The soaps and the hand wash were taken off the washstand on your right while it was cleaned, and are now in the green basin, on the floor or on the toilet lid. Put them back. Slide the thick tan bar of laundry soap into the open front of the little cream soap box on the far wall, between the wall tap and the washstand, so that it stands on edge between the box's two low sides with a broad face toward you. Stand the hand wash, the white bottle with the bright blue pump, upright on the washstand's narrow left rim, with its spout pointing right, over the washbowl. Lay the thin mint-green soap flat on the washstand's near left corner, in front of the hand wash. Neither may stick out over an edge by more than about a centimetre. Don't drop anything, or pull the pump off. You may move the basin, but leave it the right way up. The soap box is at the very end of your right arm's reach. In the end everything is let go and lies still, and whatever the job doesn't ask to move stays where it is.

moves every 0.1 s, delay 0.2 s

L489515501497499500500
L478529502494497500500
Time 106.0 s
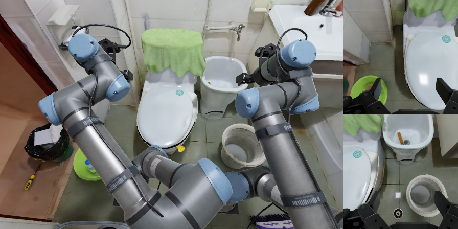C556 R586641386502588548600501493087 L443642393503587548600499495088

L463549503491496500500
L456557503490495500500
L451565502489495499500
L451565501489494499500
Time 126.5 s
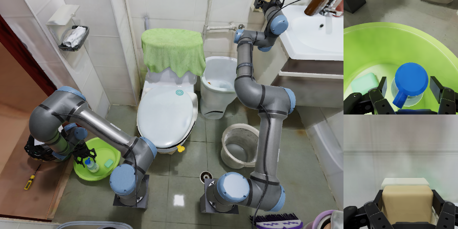C556 R641616542507501600600500493077 L357818354529577443411500454072

hold
R499499501
hold
hold
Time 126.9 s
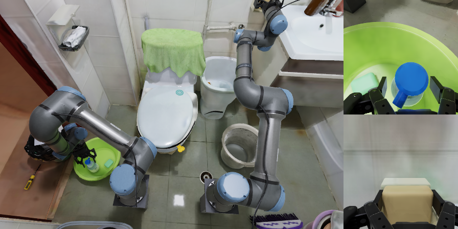C556 R641616543507501600600499493077 L357818354529577443411500454072

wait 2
R500500500
R500501500
R500502500
R500503500
R500502500
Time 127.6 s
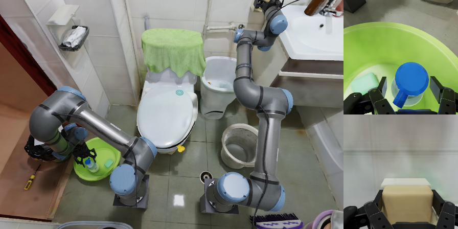C556 R641617543507501600600499493077 L357818354529577443411500454072

R500501500
R499500499
R499501499
R500502500
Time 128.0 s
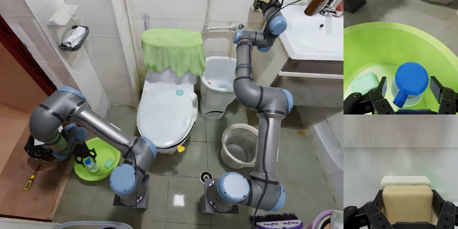C556 R641618543507501600600499493077 L357818354529576443411500454072

R500500500
hold
hold
R500499500
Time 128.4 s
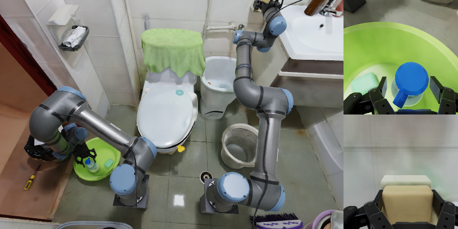C556 R641618543507500600600499493077 L357818354529576443411500454072

hold
L500499500500499500460
L500499500500499500460
L500499500500500500460
L499499500500500500460
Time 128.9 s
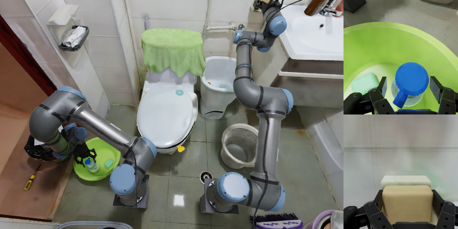C556 R641618543507500600600499493077 L357818354530576443411500454056

L499499500500500500460
L499499500500500500460
L499500500500500500460
hold
